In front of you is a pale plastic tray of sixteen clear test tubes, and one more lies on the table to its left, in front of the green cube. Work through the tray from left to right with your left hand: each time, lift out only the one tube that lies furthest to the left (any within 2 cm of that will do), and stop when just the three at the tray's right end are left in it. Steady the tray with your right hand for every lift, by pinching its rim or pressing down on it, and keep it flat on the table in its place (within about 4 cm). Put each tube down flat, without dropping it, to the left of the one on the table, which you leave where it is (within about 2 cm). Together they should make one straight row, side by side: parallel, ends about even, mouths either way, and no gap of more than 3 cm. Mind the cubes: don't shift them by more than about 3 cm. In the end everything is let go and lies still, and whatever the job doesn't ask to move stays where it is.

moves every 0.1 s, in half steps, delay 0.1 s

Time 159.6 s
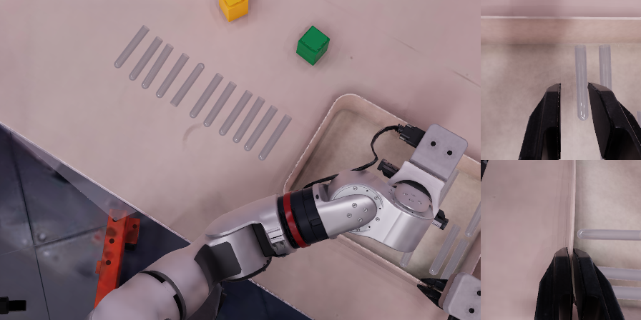C575 R558719269436564542545487588004e577683205 L561720303538582544585489448021e501689278

L512502498
L508502498
L504502500
hold
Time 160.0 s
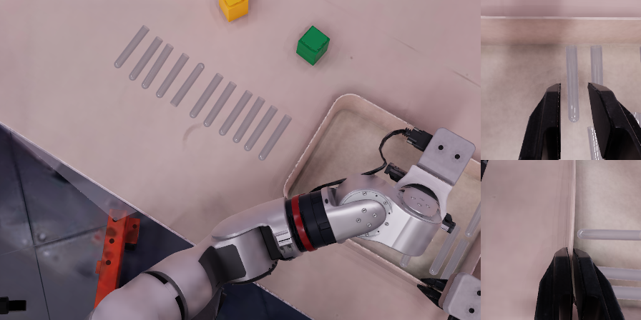C575 R558719269436564542545487588004e577683205 L562720302537582544585489448021e503688277

hold
hold
hold
hold
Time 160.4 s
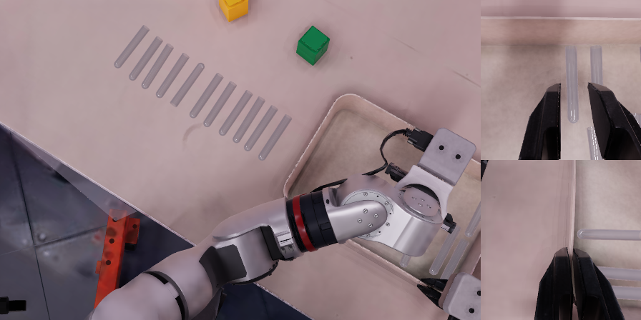C575 R558719269436564542545487588004e577683205 L563721303537582544585489448021e503688277

hold
L497516499498500501500
L495530496
L498540497
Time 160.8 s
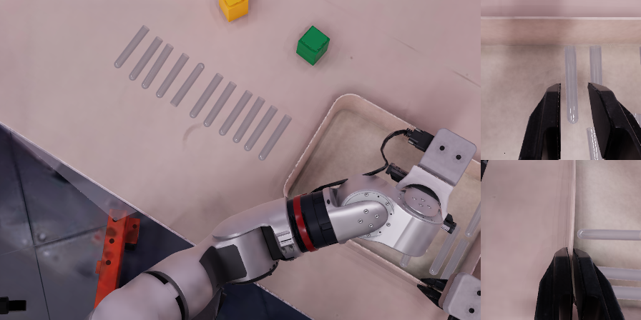C575 R558719269436564542545487588004e577683205 L563721302537582544584489448021e503688277

L498540497
L499532498
L499524498
L497514499
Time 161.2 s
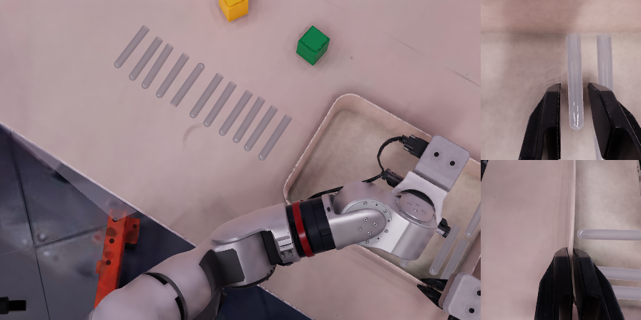C575 R558719269436564542545487588004e577683205 L563727302537582544585489448021e503689276

L496512497
L494512497498500501478
L494512497498500501478
L495512496497500502489
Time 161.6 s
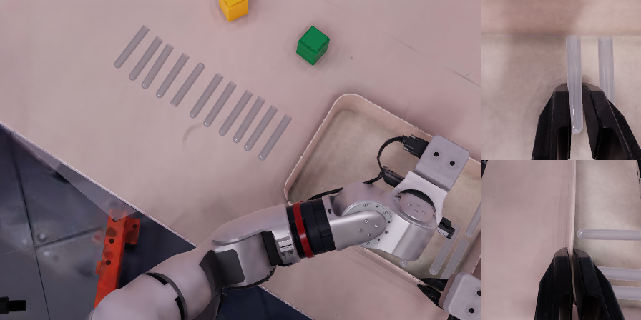C575 R558719269436564542546487588004e577683205 L563727303538581545585489448011e503690276

L495512496497500502489
L495512496497500502489
L494476497
L492438498
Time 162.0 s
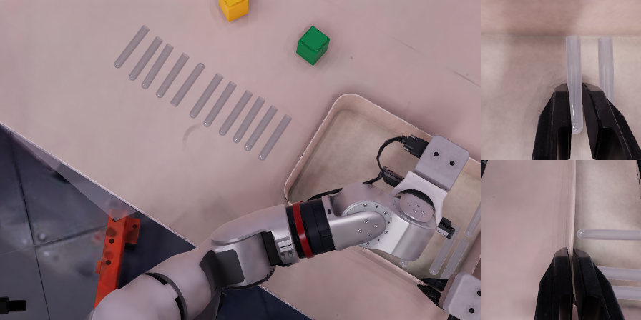C575 R558719269436564542546487588004e577683205 L563727303537581545585490448011e503689276

L495438496
L500460496
L484486504
L475488512
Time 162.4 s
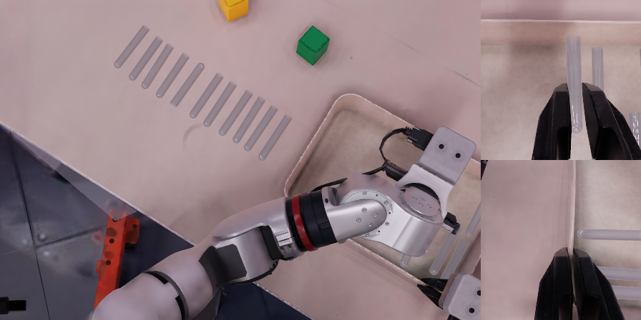C575 R558719269436564542545487588004e577683205 L562719303537581545585490448011e503688278

L454488524500502500490
L439490530502502499490
L437488531
L436484529
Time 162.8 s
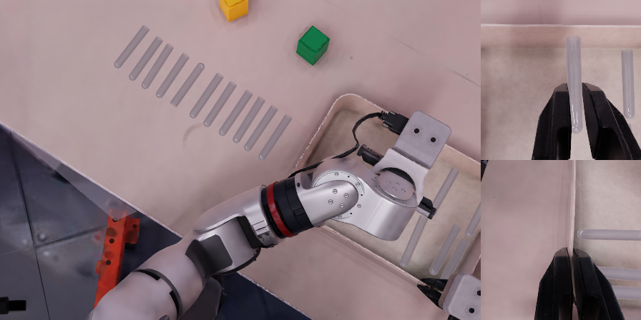C575 R558719269436564542545487588004e577683205 L553717308536581546586492449011e497690281

L435482532501502497490
L435484532
L437486531501504497490
L431490532
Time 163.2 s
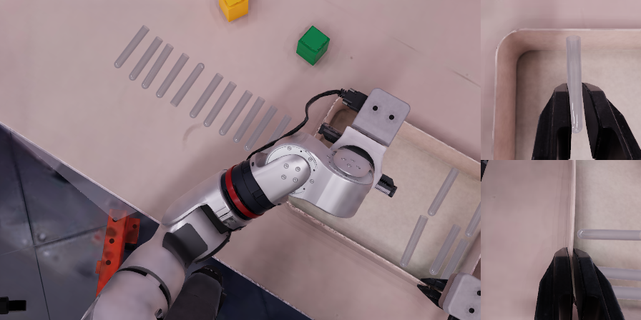C575 R558719269436564542545487588004e577683205 L542715314536580548585492449011e488693284

L432492531502502499490e452508508
L432494531e451506507
L431496532
L427498534
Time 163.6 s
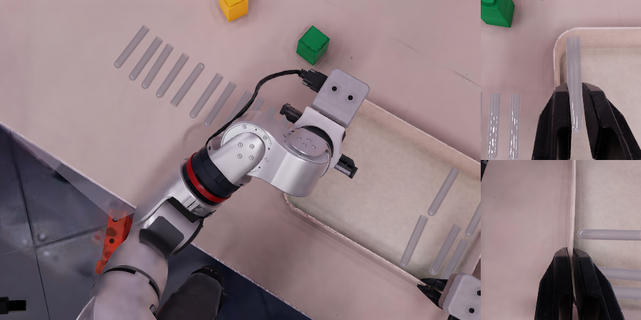C575 R558719269436564542545487588004e577683205 L530714321536580549585494448011e480693286

L431500529
L428502531497502499490
L430502530
L428504531e436478504
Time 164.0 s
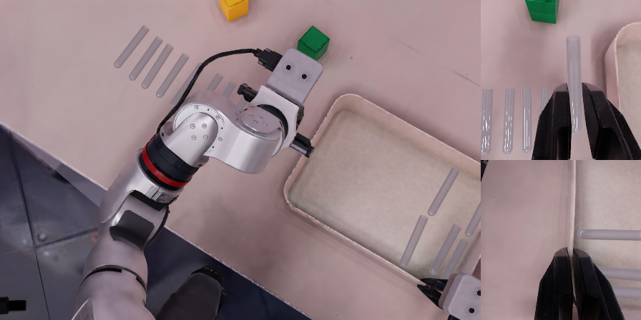C575 R558719269436564542545487588004e577683205 L517714327536580549585494448011e470692288

L422508532498500501490e432476501
L421510535
L430510530498500501490
L421506535
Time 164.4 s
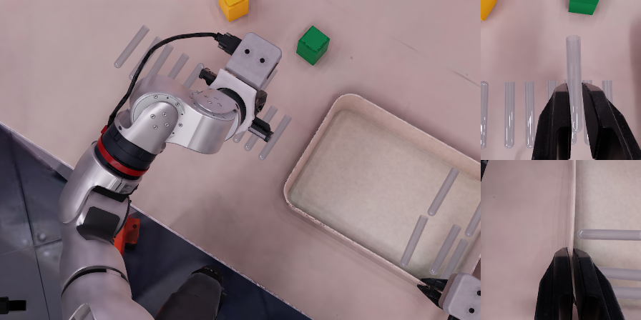C575 R558719269436564542545487588004e577683205 L506715331537580547584494446011e459688288

L417506537499496503490e442460494
L417506537e442454494
L418508539499498503490
L425510535
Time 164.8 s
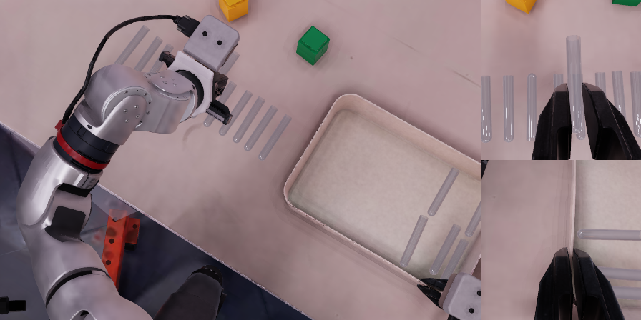C575 R558719269436564542545487588004e577683205 L493716337536581547584495446011e450682287

L420508538
L414508539501496502490
L414506539502494503490
L414504539502494503490
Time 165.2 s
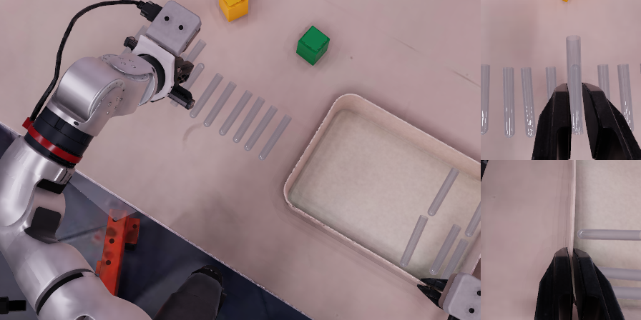C575 R558719269436564542545487588004e577683205 L481718343536582546583495445011e445676286

L412504540
L412502540502496503490
L436498529502496503490
L444498522502496503490
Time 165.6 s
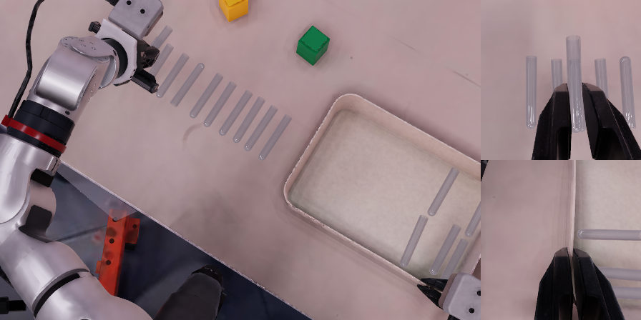C575 R558719269436564542545487588004e577683205 L470720348535582545583495445011e444673286

L445498521502496503490
L442496523502494503490
L451496518502494503490
L457498513502494503490
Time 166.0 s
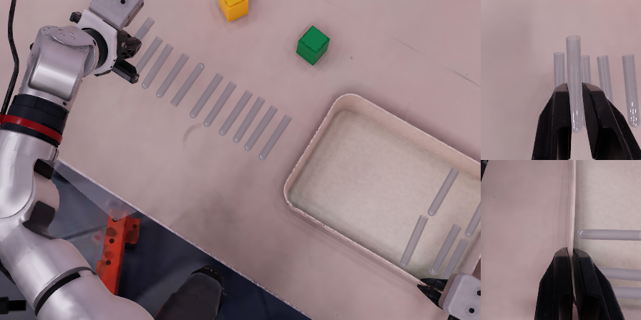C575 R558719269436564542545487588004e577683205 L465720351535582545583495444011e445672287

L465500511
L467498511
L467498511
L468498509
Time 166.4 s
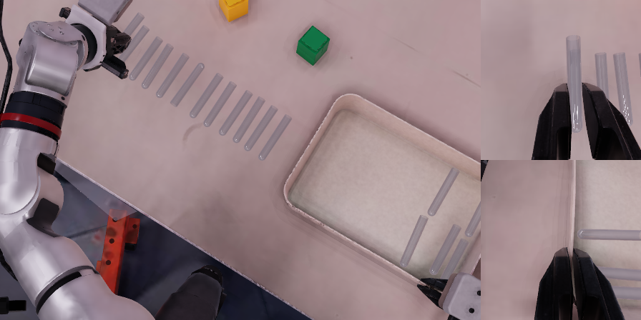C575 R558719269436564542545487588004e577683205 L461720353534582546583496445011e446672288

L469500506
L469498506
L473498506
L477498504
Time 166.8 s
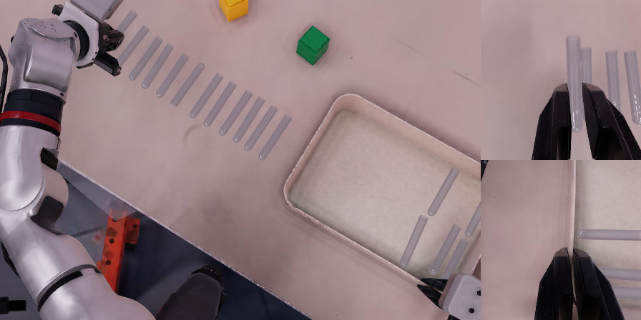C575 R558719269436564542545487588004e577683205 L458720354534582546583496445011e448672289

L480498502
L485496502
L485496502
L484498500
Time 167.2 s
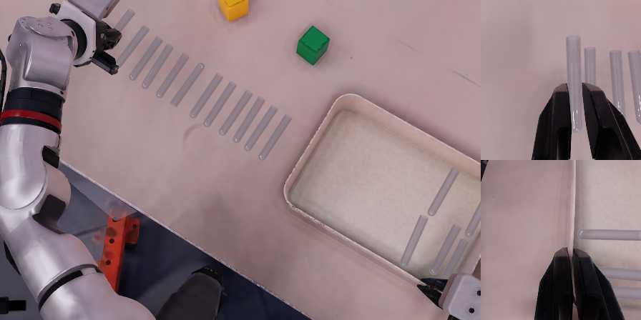C575 R558719269436564542545487588004e577683205 L458720355534582546583497445011e448672289

L484498500
L484498500
L484498500
L484498500
L484498500
L487498501
L488496500
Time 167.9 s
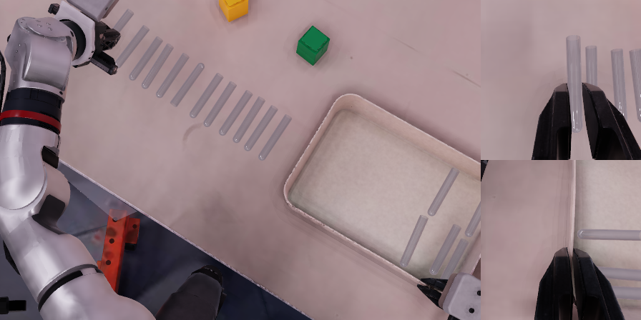C575 R558719269436564542545487588004e577683205 L457721355534582546583497445011e448672289

L489496501
L489496501
L489496501
L489498501
L489496501
L489496501
L489496501
L489496501
L489496501
L489506497
L487518493
L491524496
L498520501
L499518503
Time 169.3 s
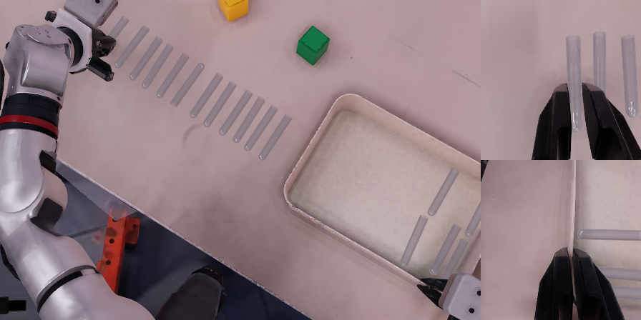C575 R558719269436564542545487588004e577683205 L456724353532583546584498445011e447673289

L493516499
L491516500
L491516500
L491518500
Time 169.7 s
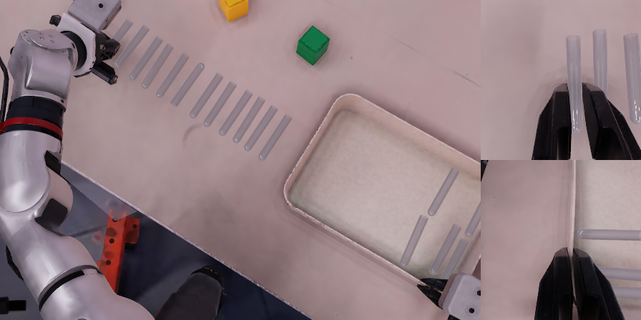C575 R558719269436564542545487588004e577683205 L456727354533582547584497446011e448675289

L493512499
L493508499
L494508497
L492508498
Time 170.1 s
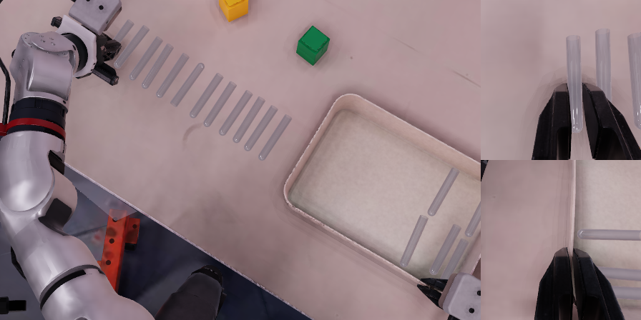C575 R558719269436564542545487588004e577683205 L456728354534581548584497446011e449676289

L491506496
L491506496
L493506495
L490508494
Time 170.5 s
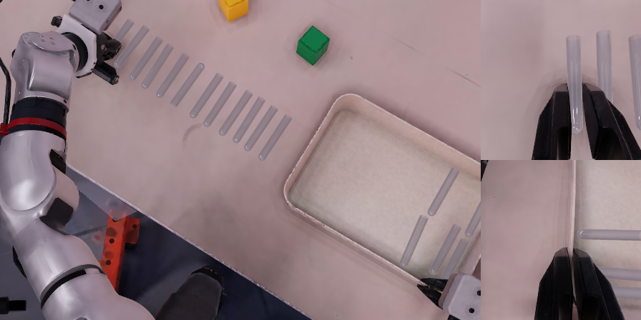C575 R558719269436564542545487588004e577683205 L456728354534581548584497446011e449676289

L492506493
L493506495
L493506495
L492508493
L493508495
L493506495
L492506493497498502514
L493506495497498502505
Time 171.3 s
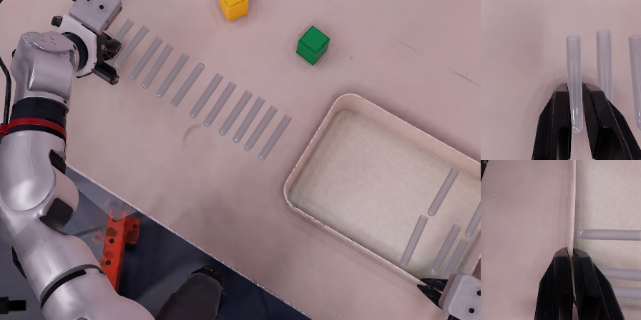C575 R558719269436564542545487588004e577683205 L456728354534581548584497445012e449676289

L493506495
L491506496
L493506495
L493506495
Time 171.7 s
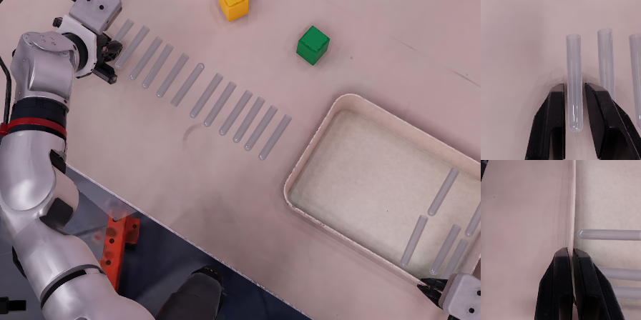C575 R558719269436564542545487588004e577683205 L456728354533581548584497446016e449676289

L493506495
L493474495
L493442495
L495446496
L501466497
L517486490
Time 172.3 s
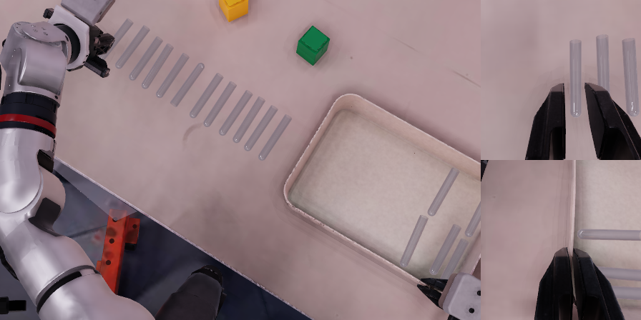C575 R558719269436564542545487588004e577683205 L455722354531583547584499445016e446672288

L525488484500500496500
L549488473500502491508
L566486466499502489508
L574482461500502488506
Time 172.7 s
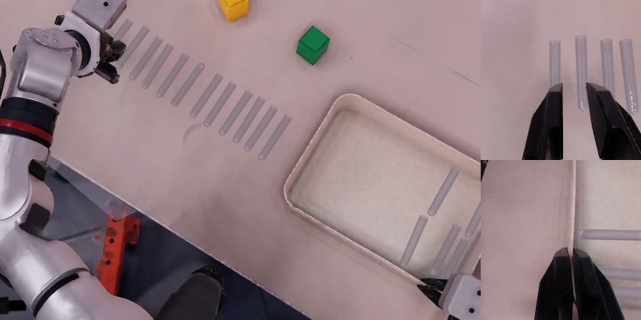C575 R558719269436564542545487588004e577683205 L460721350533583545583497445021e444672286

L579480461500504488500
L579478461500504488500
L577478462501504490500
L577482457499504489500
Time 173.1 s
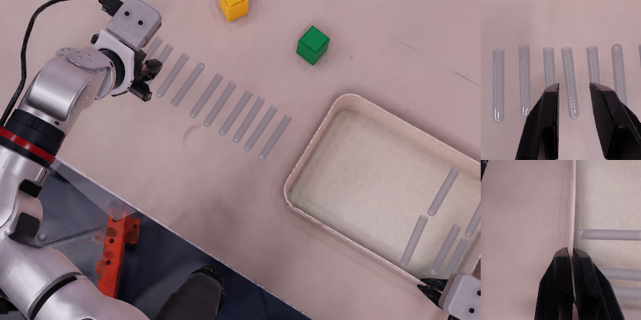C575 R558719269436564542545487588004e577683205 L473720343538581544582493443024e441673284

L576482455499504489500
L572484457499504489500
L571486456500504491500
L571486456500504491500
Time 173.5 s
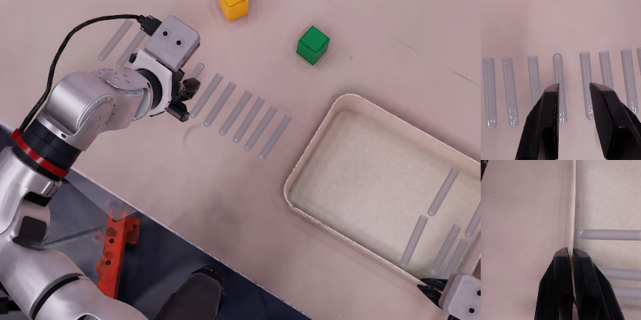C575 R558719269436564542545487588004e577683205 L486718336543580543580489441024e442677283

L571486456500504491500
L571484458500504491500
L572482457500504491500
L571484456497506490500e538538506
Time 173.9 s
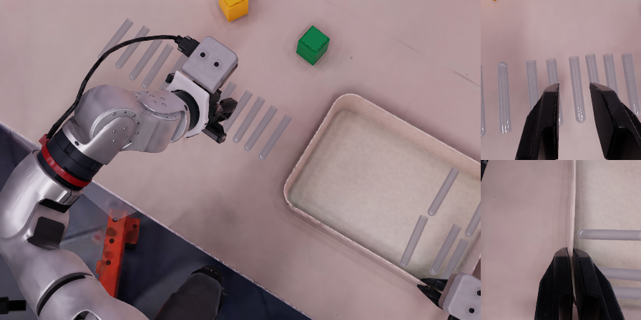C575 R558719269436564542545487588004e577683205 L497717330547578542578486439024e445682284

L571488451498506492500e541538504
L570488452498506492500
L566486459501504493500
L570492454498504492500
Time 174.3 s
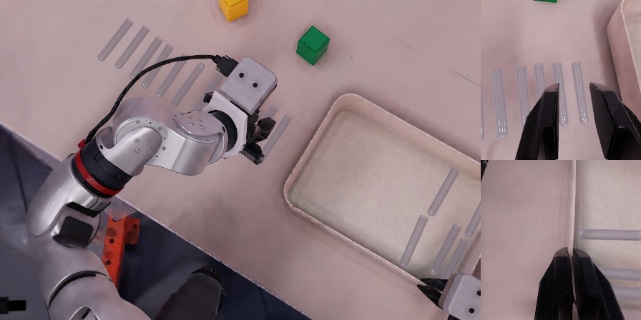C575 R558719269436564542545487588004e577683205 L511715322552576540576482437024e453689285

L571494451496504493500
L571494451497504495500
L568498449
L568502446
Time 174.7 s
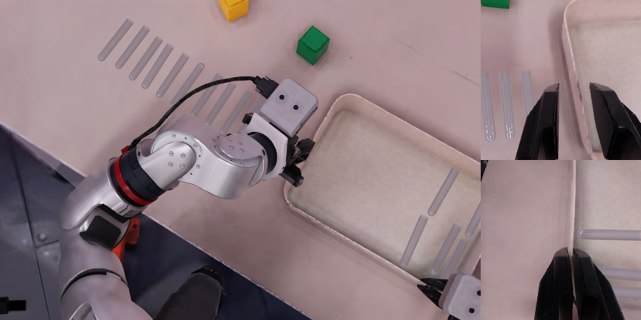C575 R558719269436564542545487588004e577683205 L523714314555574539574479436024e462693286

L566504445497502499500
L564506446497500502500
L562512447497496506500
L559514446497496506500
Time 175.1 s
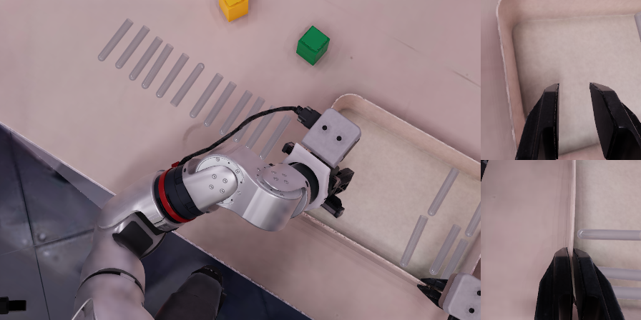C575 R558719269436564542545487588004e577683205 L535715304555575536573477436024e472696284

L556518448498494508500
L556518448499494510500
L555516451499494510500
L537512468499498507500
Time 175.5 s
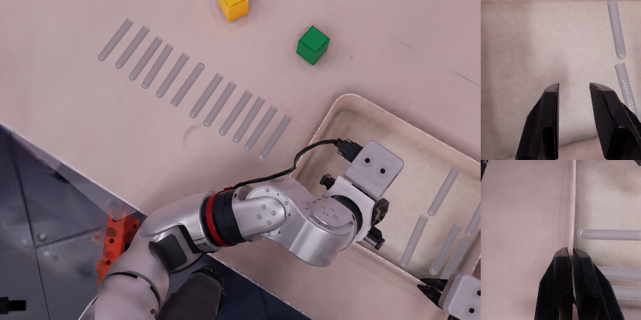C575 R558719269436564542545487588004e577683205 L546717295551578536576479439024e483698281

L528510476
L528508473499498503500
L533506468e536504471
L526504476
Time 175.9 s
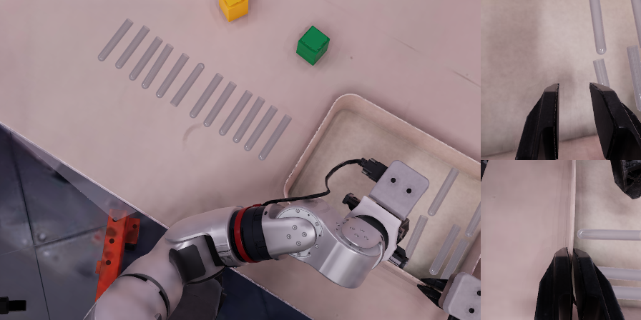C575 R558719269436564542545487588004e577683205 L551719290548580537578481440024e490698278

L520504482501500502500
L516504487
L517502481499500503500
L517500481
